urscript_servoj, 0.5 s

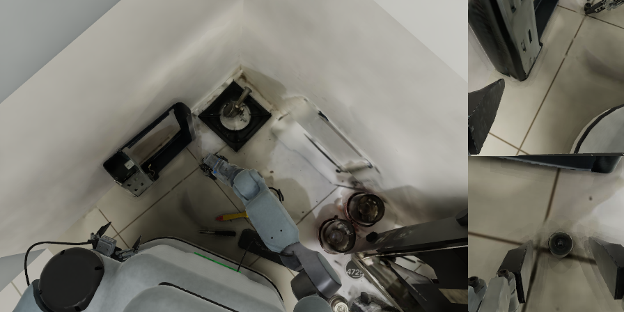R joints -44 83 -33 59 1 -18 -24, 342 187 20, 14 63 -76, 98 -22 0, 50. L joints 163 -71 -39 -125 -19 -19 -4, 34 297 266, 70 0 -71, 0 -100 0, 101. Camera 202 10 1358, 15 6 -99, 37 -93 0
servoj([-0.7757, 1.4572, -0.5794, 1.0338, 0.0151, -0.3075, -0.4236]) # right
rq_move(130) # right
servoj([2.8369, -1.2432, -0.6800, -2.1879, -0.3317, -0.3356, -0.0745]) # left
rq_move(0) # left

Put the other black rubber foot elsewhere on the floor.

servoj([-0.7713, 1.4666, -0.5839, 1.0012, 0.0221, -0.2882, -0.4201]) # right
rq_move(255) # right
